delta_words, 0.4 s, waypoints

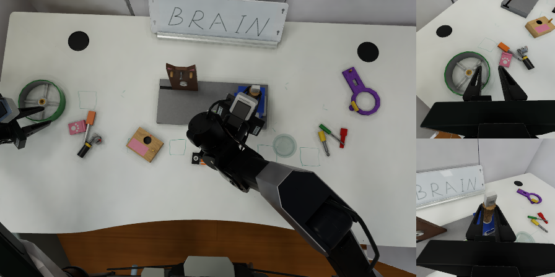R 103 809 242, 46 28 84, 88 -1 -48, 24. L -416 893 208, 69 57 44, 54 -1 -84, 39. Camera 951, 0 99 17, 100 0 0

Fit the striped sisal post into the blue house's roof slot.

R right 0 tipaway 0 open 15 L right 0 close 1
